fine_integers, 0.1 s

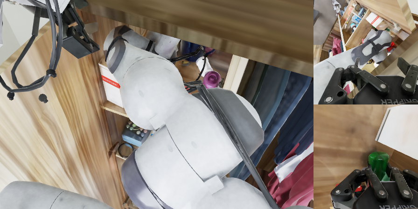R 538 235 23, 14 39 -91, -13 92 38, 37. L 282 220 468, 45 -18 -88, 82 47 32, 88. Camera -105 6 835, 56 13 -82, 22 -98 0
53818,23533,2308,-1523,29183,5872,3652,28242,21999,46808,14001,22468,1205,8812

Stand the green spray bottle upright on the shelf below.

53577,23195,2987,-1514,29192,5885,21,28248,21996,46813,13999,22468,1208,8837
